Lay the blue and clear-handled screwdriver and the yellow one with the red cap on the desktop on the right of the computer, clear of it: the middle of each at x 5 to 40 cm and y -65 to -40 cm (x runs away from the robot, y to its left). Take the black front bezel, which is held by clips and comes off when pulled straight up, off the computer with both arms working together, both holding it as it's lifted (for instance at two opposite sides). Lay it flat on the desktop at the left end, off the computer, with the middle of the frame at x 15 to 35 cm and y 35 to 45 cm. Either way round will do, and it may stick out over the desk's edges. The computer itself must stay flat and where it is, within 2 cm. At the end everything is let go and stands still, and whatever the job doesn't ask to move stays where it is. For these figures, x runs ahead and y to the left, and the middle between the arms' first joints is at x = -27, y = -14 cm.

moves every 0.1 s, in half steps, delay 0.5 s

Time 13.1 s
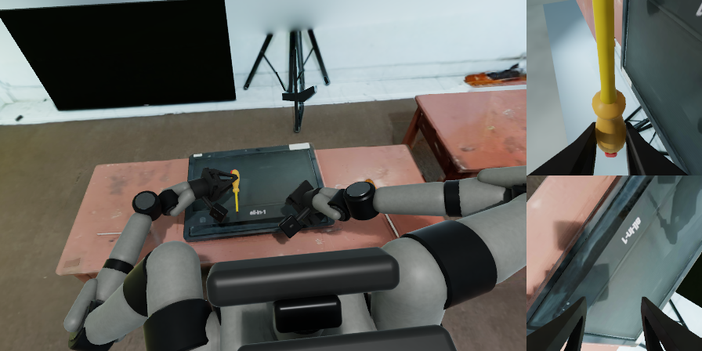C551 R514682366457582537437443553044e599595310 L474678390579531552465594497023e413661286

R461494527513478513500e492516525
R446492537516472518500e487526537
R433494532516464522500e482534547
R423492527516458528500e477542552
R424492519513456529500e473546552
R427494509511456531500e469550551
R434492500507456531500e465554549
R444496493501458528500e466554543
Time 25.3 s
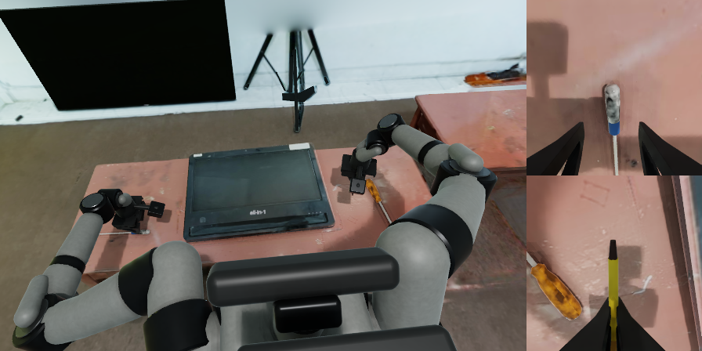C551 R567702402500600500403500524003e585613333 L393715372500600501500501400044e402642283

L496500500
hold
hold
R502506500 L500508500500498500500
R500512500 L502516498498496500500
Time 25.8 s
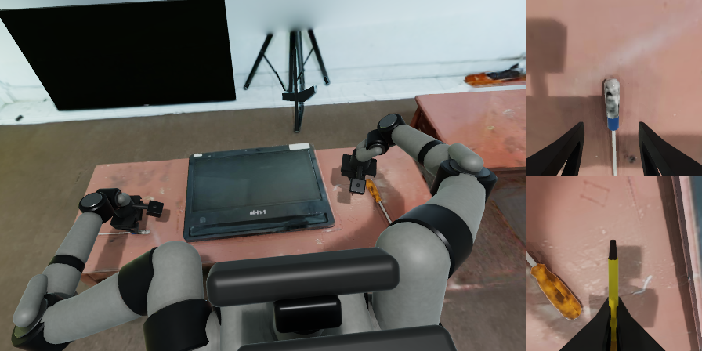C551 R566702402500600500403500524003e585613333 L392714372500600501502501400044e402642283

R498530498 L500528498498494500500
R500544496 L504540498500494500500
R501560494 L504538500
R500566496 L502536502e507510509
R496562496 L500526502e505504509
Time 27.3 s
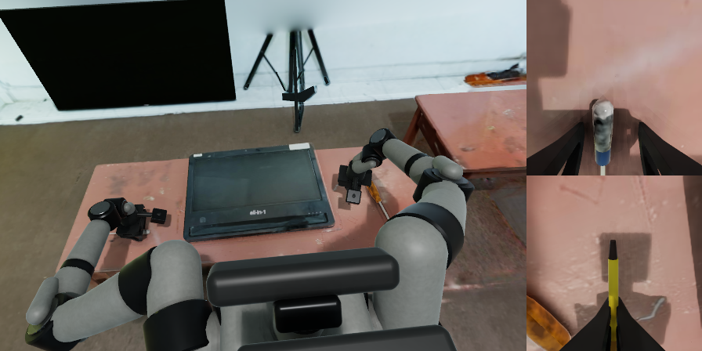C551 R567717404500600501403500525003e582623336 L392725370500600498508498400044e404646284

hold
hold
hold
hold
R500502498 L500500502502502500500
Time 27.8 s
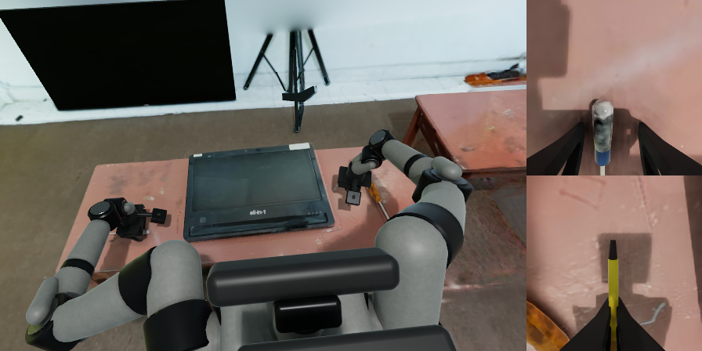C551 R567718403500600500403500524003e581623336 L392725370500600498508498400044e404646284

R500506498 L499500506
R500514498 L501500508502504502500
R498522496 L501498510504506500500
R496524498 L503496508504504500500
R496524500 L503498508
R498516504 L503498506
R498510504 L503496506
R499504508502502500527 L503496506502502498460
R499500508502500500527 L501498506502502498460
R497500506502500500519 L501498506502502500472
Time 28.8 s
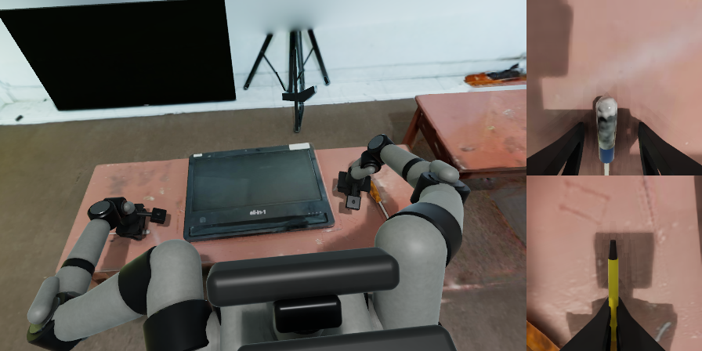C551 R566723400500600499403501523003e581625336 L391725371499600499506499400044e405646285

L502500502502502500488
L504500500500502500489
L502500500500500500489
hold
R500490502 L502494498
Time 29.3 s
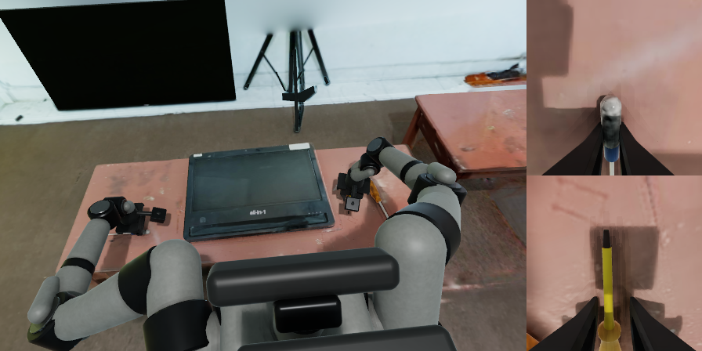C551 R567724401500600499403500524028e580627336 L391724372499600500506500400012e405647285

R500482502 L502488500
R502460502500500500517 L506470501
R510438505502502498517 L508456497
R513414507502502496509 L512436499
R513404507 L514424497e479440492
R511412509 L518428498e480436496
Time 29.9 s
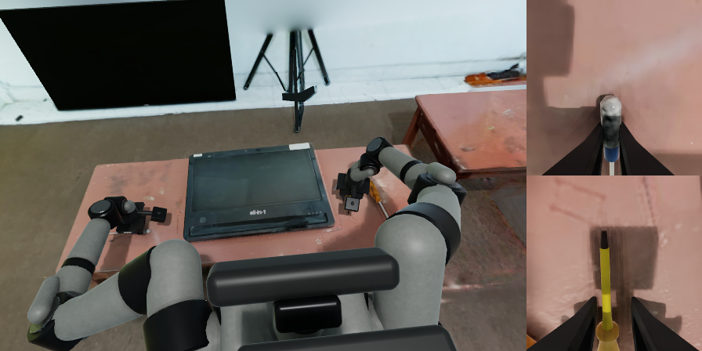C551 R565724400499600499403499523028e581625335 L392723372499600501505501400012e404645284

R510424505 L512434501
R508450499 L508456499
R508468497 L506472497
R509486495 L496484498
R507494495 L496494498
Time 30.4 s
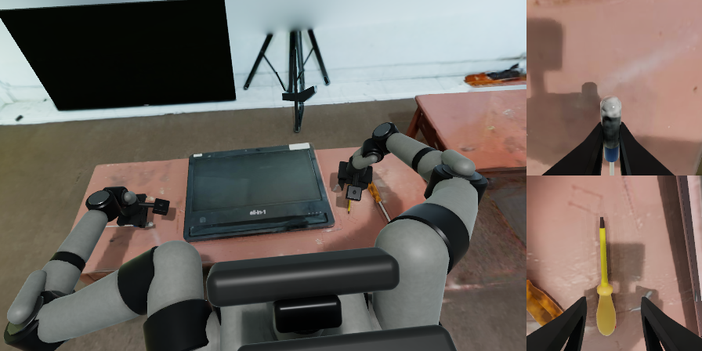C551 R565705402499600500403499524044e585616333 L398709372500600501503501400012e401637283

R504496496 L494498497
R504496496 L496498498
R504496498 L496498500
R504496498
R504496498
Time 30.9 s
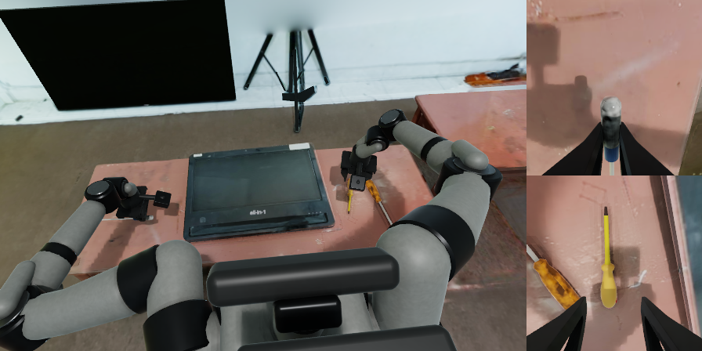C551 R566699402500600500403500524044e586611332 L400703372499600501503501400012e399631282

R504498498
hold
hold
hold
hold
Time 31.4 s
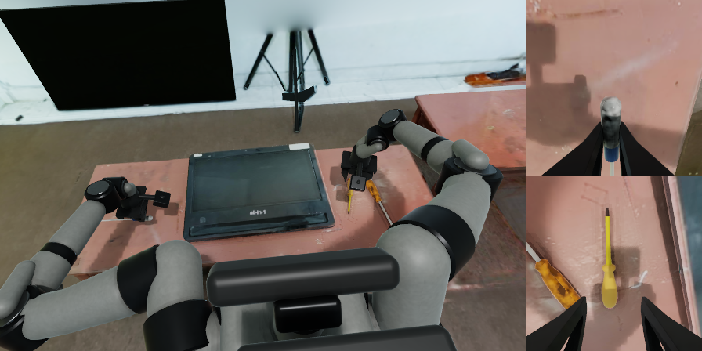C551 R566698402500600500403500524044e586610332 L400703372499600500505500400012e399631282

L500500502500502500490e500500500
L505500511504508498490e502504502
L516502522510516497490e502510502
L525504532516524497490e504514504
L536504542520530496490e505520507
L546502546523536492490e507522509
L558502548525540490490e509526511
L570500549529544489490e511528511
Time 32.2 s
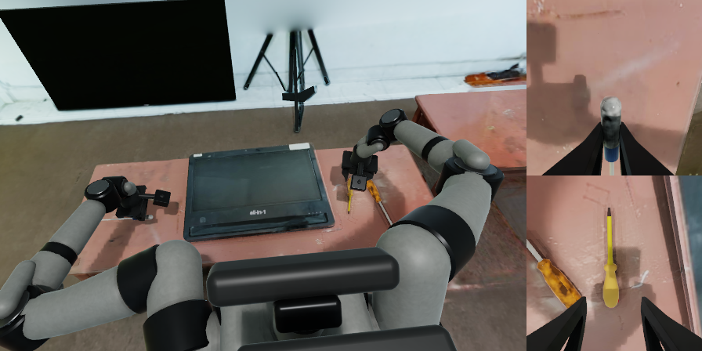C551 R566698401500600500403500524044e586610332 L401703374500600504500504400012e400632283

L584496546531548487490e513530513
L593492539530550485490e515530515
L604488530530552483490e516530520
L609484520530554481490e516530520
L614482508528556478490e518530522
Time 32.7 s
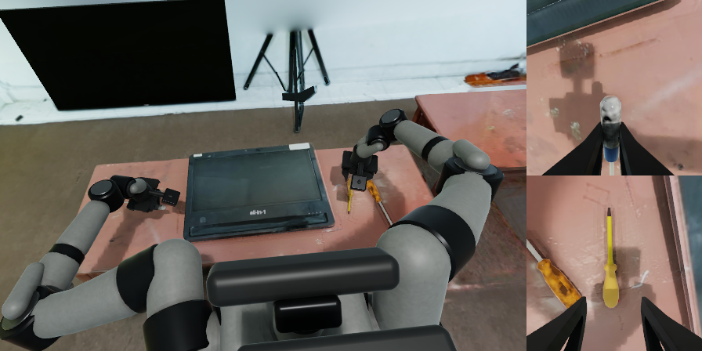C551 R566698401500600500403500524044e586610332 L412702385509597522474524406012e401637285

L615482495526554476490e520528522
L614478482524554474490e520528522
L607478470520554476490e522526522
L598478461516552475490e522524524
L591476454514550475490e520520522
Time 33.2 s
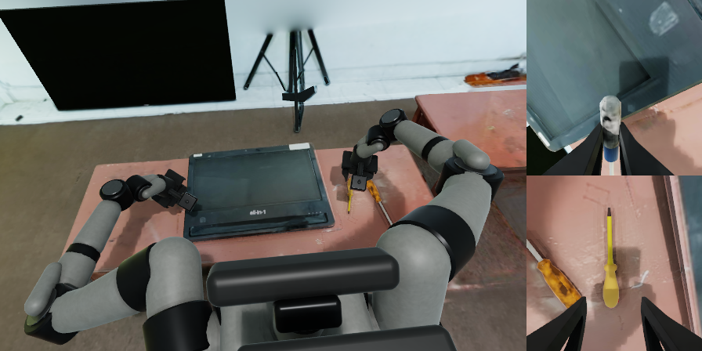C551 R566698401500600500403500524044e586610332 L437699392536586536444551435012e405645289

L577478449510546479490e518518520
L565480448508542481490e518514518
L555482453506536482490e514512517
L542486458503530486490e513510513
L530490463503524488490e509508511
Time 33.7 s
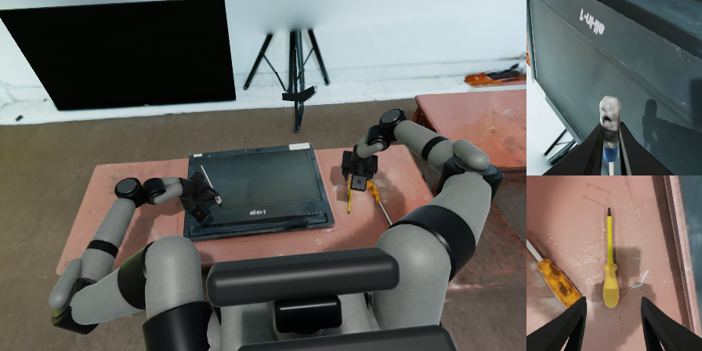C551 R566698401500600500403500524044e586610332 L462694385567569527436572473012e410651294

L519494474503518492490e505504507
L508500481500510498490e504502504
L505498486498506498490
L503500488498506498490
L503500488500506498490
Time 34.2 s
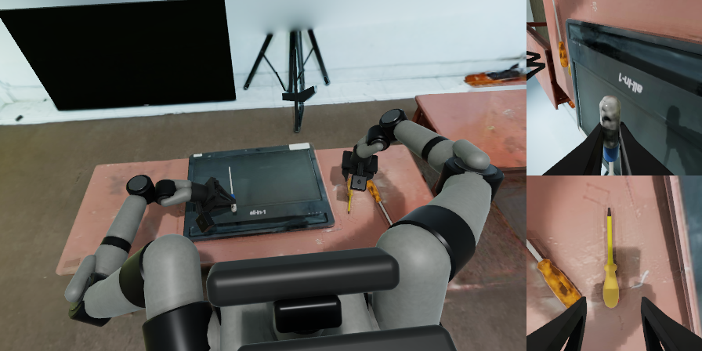C551 R566698401500600500403500524044e586610332 L473690376580559512441581493012e413654297

L503500488500506500490
L505500486498506500490
L501500492
L503500494
hold
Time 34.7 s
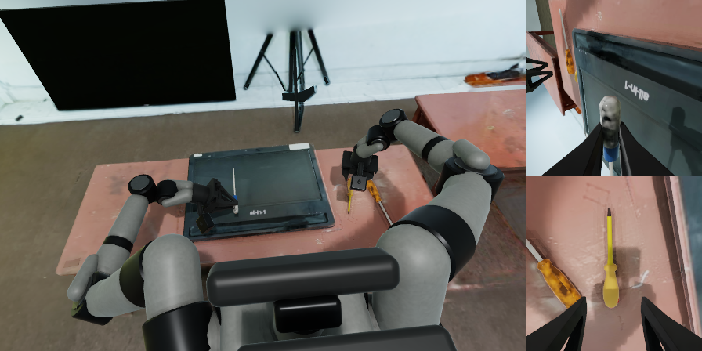C551 R566698401500600500403500524044e586610332 L474689375581558510442581494012e414654298

hold
hold
R478504502501498506500e498504502
R417512504504490522500e491518509
R339516505506482543500e480534518
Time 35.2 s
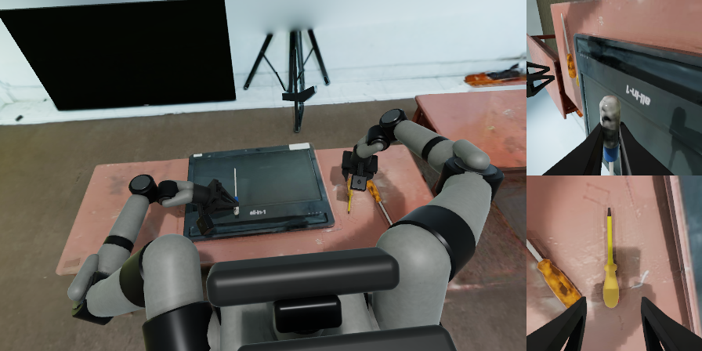C551 R566698401500600500403500524044e586611332 L475689374581558508442581495012e414654298

R270516495506476561500e470554525
R230496483507472573500e461562527
R230470467505474579500e460566524
R253446457503478579500e460564518
R291432453501480572500e463558513
R345432460501486558500e469546509
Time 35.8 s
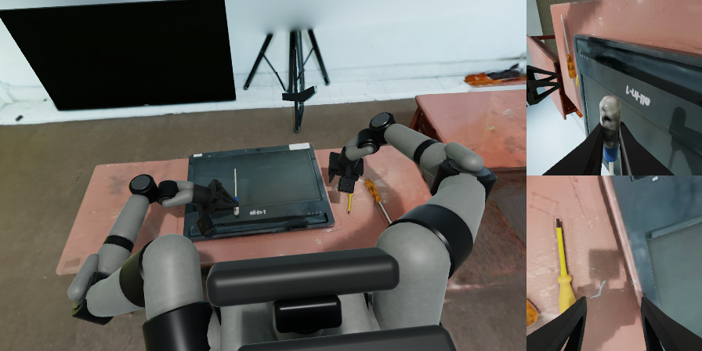C551 R540700401475597501404475513044e583616334 L475690374581558508442581495012e414654298

R408452475501494536500e482528504
R462478495503498514500e492512501
R493494507
R499496508
R497498506
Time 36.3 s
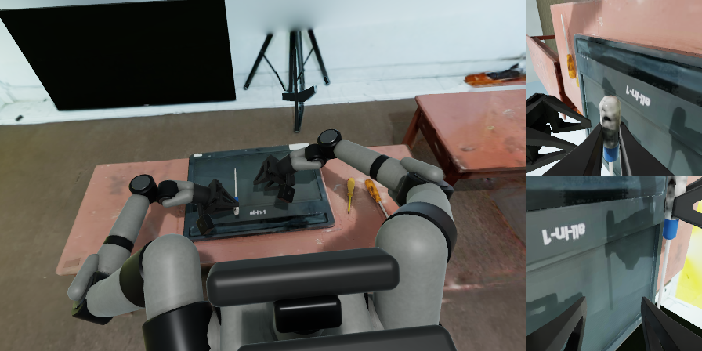C551 R483687390423563492437422495044e575629338 L475689374581558508442581495012e414654298

R497498506
R497498506
R500500504
hold
hold
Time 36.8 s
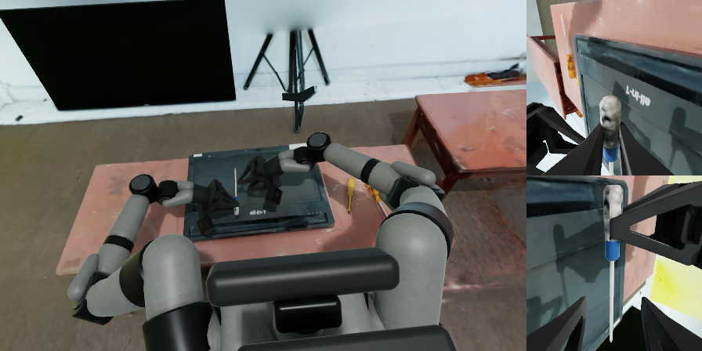C551 R478684388419558491442419493044e573631339 L475689374581558508442581495012e414654298

hold
R492506501500502502496
R484512501
R474518496
R470518493
R474514494
R480512494
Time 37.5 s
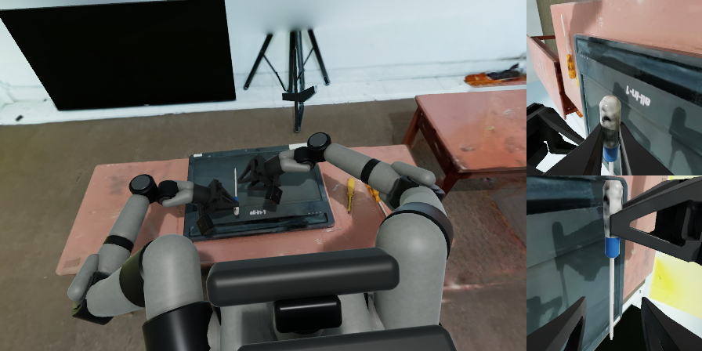C551 R478684389419558492443418493043e573632339 L475689374581558508442581495012e414654298

R484510497
R488506497
R488504497
R488504499
R488506497
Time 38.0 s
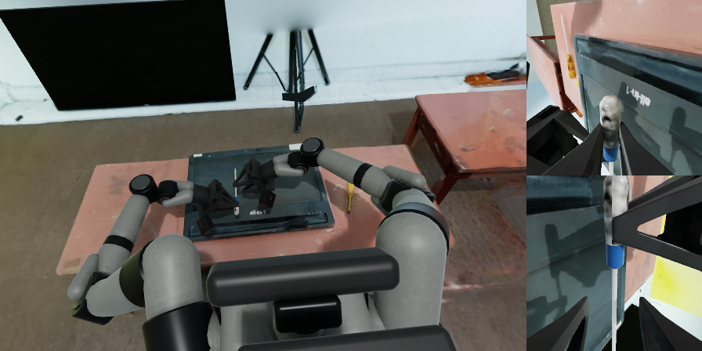C551 R473688389418557492443418494041e570635339 L475689374581558508442581495012e414654298

R488506497
R488504497
R492502497498500500460
R496500500498500500460
R498500500500500500476
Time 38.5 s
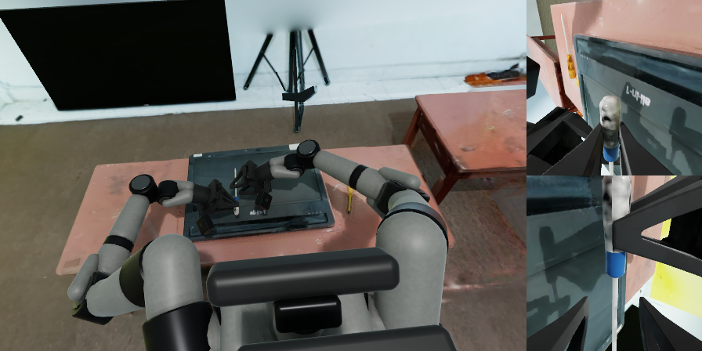C551 R471690388418557492443418494041e568636340 L475689374581558508442581495012e414654298

hold
hold
hold
hold
hold
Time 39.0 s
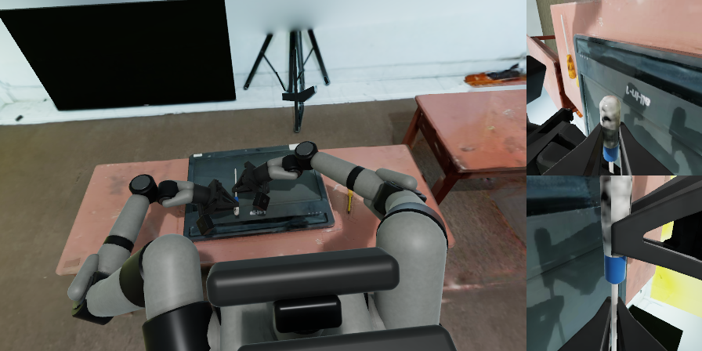C551 R470691388418557492443418495003e567637340 L475690374581558508442581495012e414654298

hold
hold
hold
L500500500500500498530
L500500500500500498530
L500502498500500500523
L498500500500500500505
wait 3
L492494499
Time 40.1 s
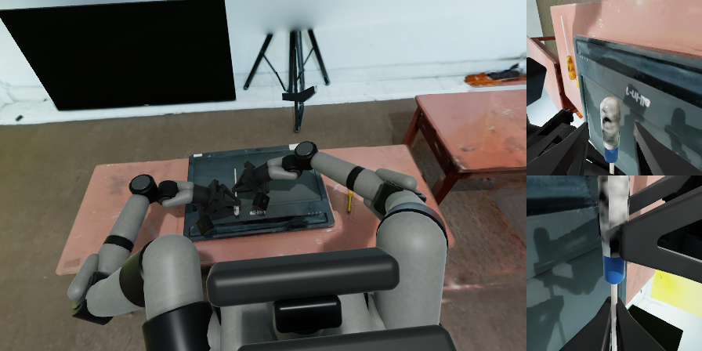C551 R470691388418557492443418495003e567637340 L475690374581558507442581495040e414654298

L484488499
R504492498 L476476498
R506486501 L474466500
R508484501 L476468500
R510486503 L482474498e482460500
R506486503 L488480499e484464501
R508478501 L484476505502500504516
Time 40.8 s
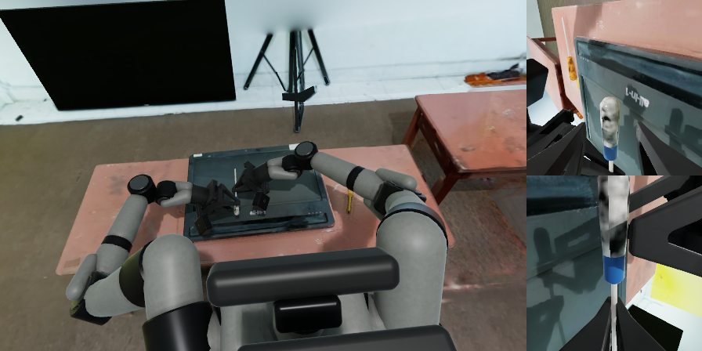C551 R469690388418557492443418494003e567637340 L473688373581558507443582495040e412652297

R514468501 L484470505502498502516
R512478503 L489476505500498500508
R506492503 L495490506
L504498504
hold
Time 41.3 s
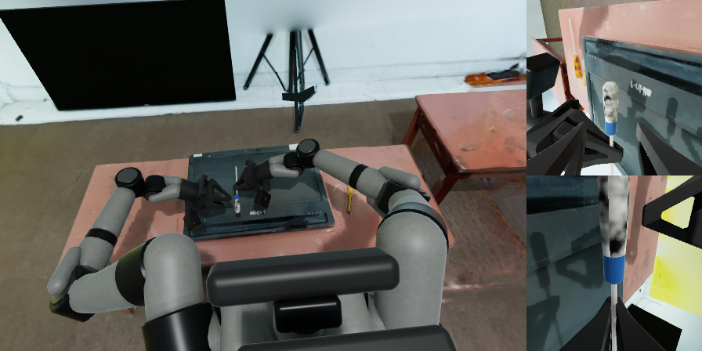C551 R471686388418557492444418495003e569635340 L467681373581558506442582496051e408644297

hold
hold
hold
hold
hold
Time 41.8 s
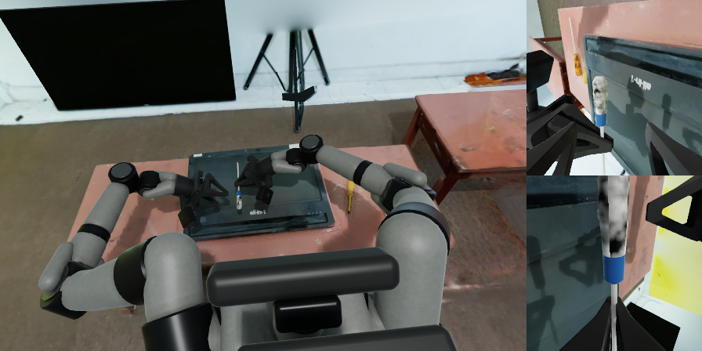C551 R472684389418557493443418494003e571632339 L466679373581558506442581496055e407641297

hold
R520510500501500494497e508494499
R572538507500504474497e529478491
R647568516503512450497e558456479
R719578520504518434497e582436463
R772570517503526424498e591420448
R799548501499532422498e588412436
R795518481497532425498e579412427
R764494466496530437498e563422425
R704482461496526453498e546438436
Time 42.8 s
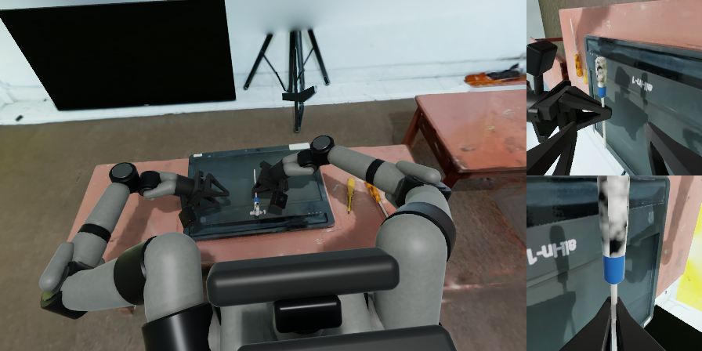C551 R497697389439579496421439497003e580625335 L466678373581558506442581496055e407641297

R625482471497518472498e526460458
R547488492501508488498e510484483
R500494504
R496498504
R502498504
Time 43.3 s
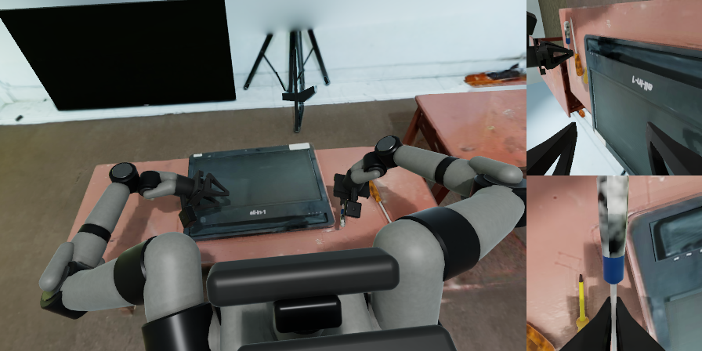C551 R565704382495600500402495522003e597609321 L466678373581558507442581495055e407641297

R502498504
R502498504
R500498504
hold
hold
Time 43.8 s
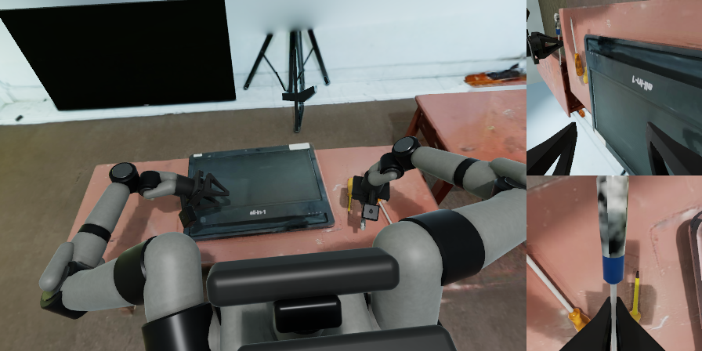C551 R571702380500600500403500525003e599605317 L466678373581558507442581495056e407641297

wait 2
L496506502502498504500e500502498
L487528511505498516500e500502500
L474554520507498535500e503502506
L457572534510494549500e507504511
L442574545513492557500e507504513
L427572550514492562500e509504515
L418560557516490564500e511504515
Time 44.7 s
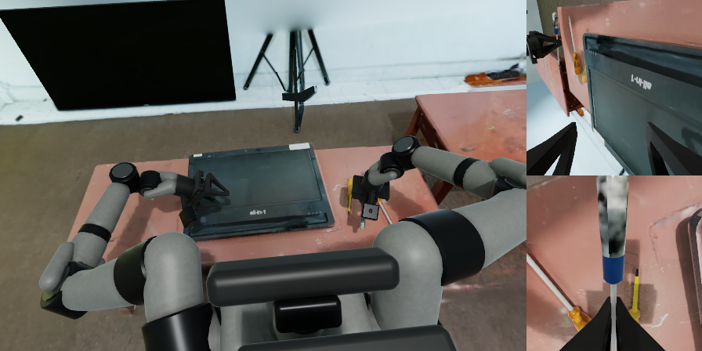C551 R571702381500600500403500525003e599605317 L465681374578562508439579496056e408642298

L412542560516488564500e510504517
L414526556517490558500e511504515
L425510551516490550500e509502513
L440500541513492537500e507500511
L466496525508496523500e503500506
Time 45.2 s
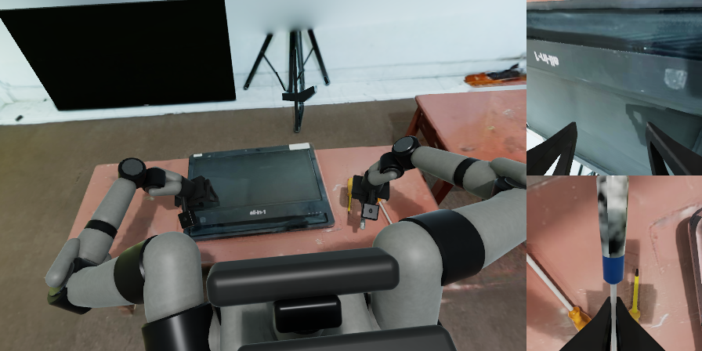C551 R571702381500600500403500525003e599605317 L448700386536591521407538495056e409642300

L485498511503498510500e502500502
L496502502
hold
L496500502
L496500500
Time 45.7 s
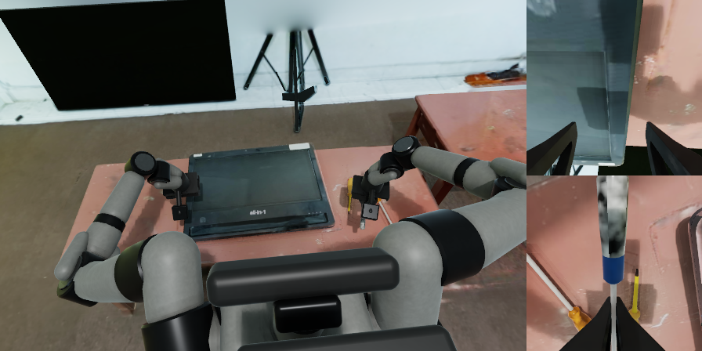C551 R571702381500600500403500525003e599605317 L430702397497594533401500490056e411643303

L496500500
L496502500
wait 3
R500508500
R500514500
R502530500
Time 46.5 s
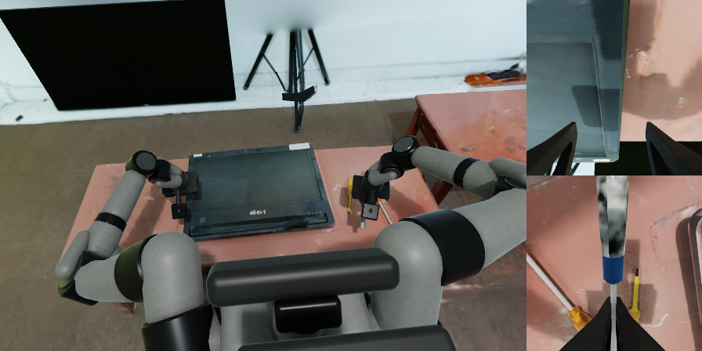C551 R571702381500600500403500525003e599605317 L430702397495594534401499490056e411643304

R496546498
R495562493498500504498
R494566495
R496564498
R494558497
R492544499
R494536499
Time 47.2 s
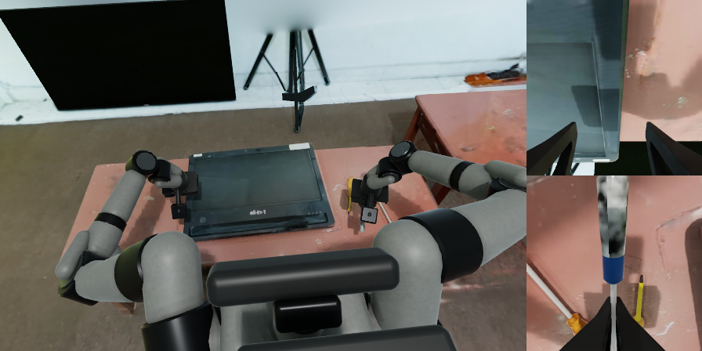C551 R571709381501600500403501524003e599609319 L430702397495594534401499490056e411643304

R496524500
R496516500
R496508500498500502524
R498506500500500502524
R496504500500500502517
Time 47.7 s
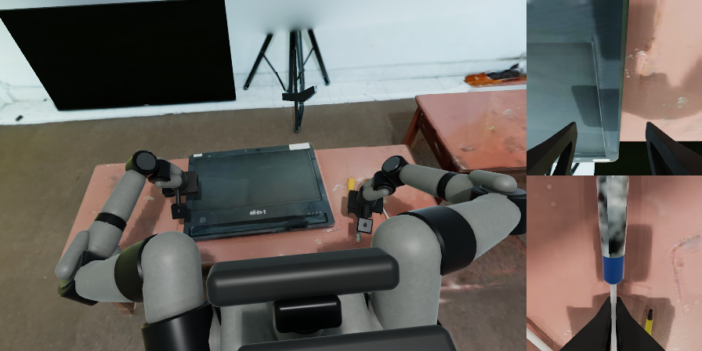C551 R571722380500600500403500524003e597616321 L430702397495594534401499490056e411643304

R496504496
R499504494
R498504496
R498504496
R498488498
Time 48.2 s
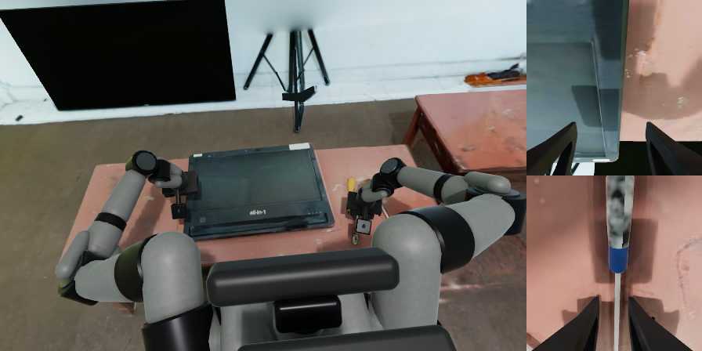C551 R571723381500600500403500525025e597617322 L430702397495594534401499490056e411643304

R498470500
R493436509502496500531
R494410518506494497531
R485408533511490495517
R478418538513486495500
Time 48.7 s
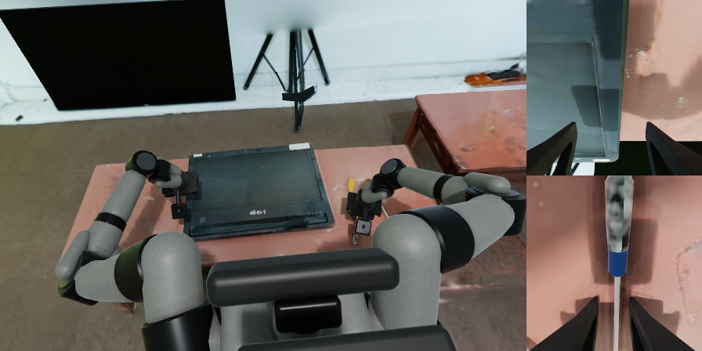C551 R570723381499600500403499525025e597615322 L430702397495594534401499490056e411643304

R468450543514484497500
R459474548514484497500
R453490554514484497500
R449498554514484499500
R451500554514484499500
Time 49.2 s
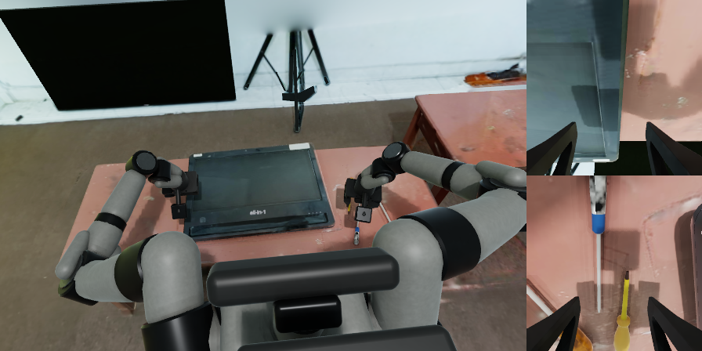C551 R567706386500600506402499519055e597609321 L430702397495594534401499490056e411643304

R451506550514484499500
R451506548512484501500
R458504542510486501500
R469502531508490501500
R474502522506492501500
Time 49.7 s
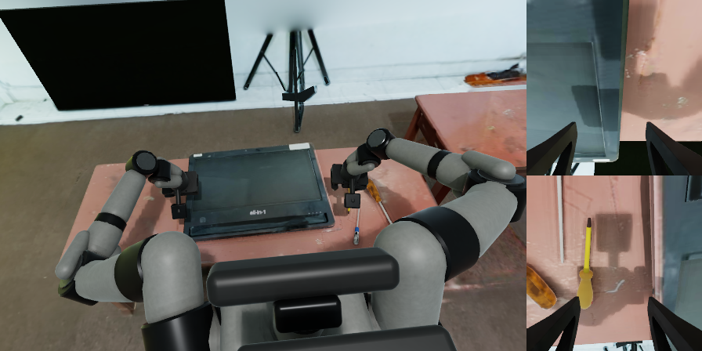C551 R556702399501598519400500505055e593610326 L430702397495594534401499490056e411643304

R480504520506494501500
R482502518504494500500
R485502515504494500500
R487500511
R489502507502498500500
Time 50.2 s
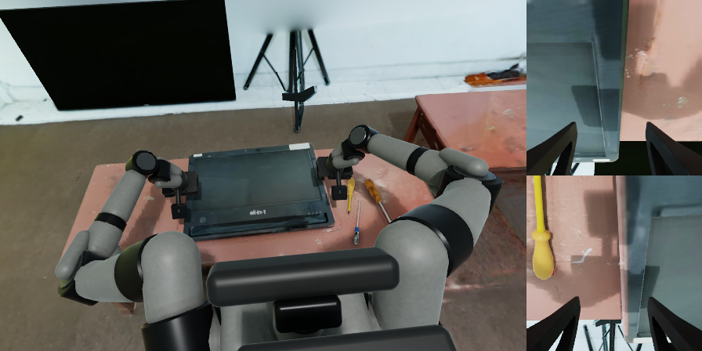C551 R547702409498596529400500495055e587615331 L430702397495594534401499490056e411643304

R491502507502496500500
R493502509
R493500509502498500500
R491500507
R494502503
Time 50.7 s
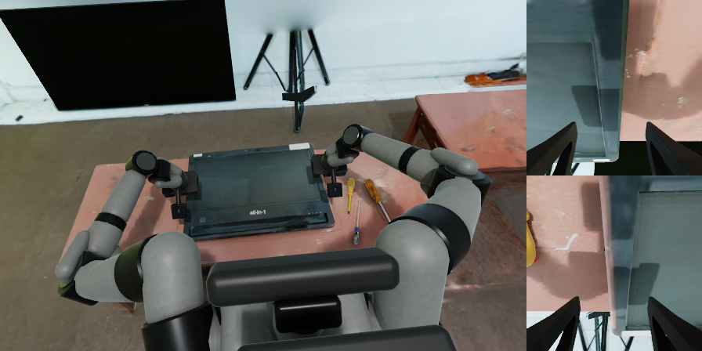C551 R544702413497595532400500491055e585616333 L430702397495594534401499490056e411643304

R496500502
hold
hold
hold
R500506500500498500500 L500504500
